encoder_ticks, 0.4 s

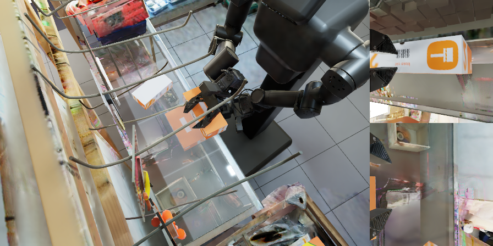R joints -2 -8 38 -133 -61 52 -89, 381 -34 54, 71 -11 -69, -15 -99 0, 72. L joints 11 0 -55 -58 100 -30 -38, 265 -104 -182, 88 -45 -16, 14 -7 99, 21. Camera 631 282 956, -23 -32 -92, -82 58 0
2028,1958,2477,531,1355,2640,1034,72,2178,2046,1421,1387,3183,1712,1613,21

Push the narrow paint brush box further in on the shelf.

2033,1959,2476,531,1354,2643,1035,72,2138,2061,1349,1389,3257,1672,1619,16
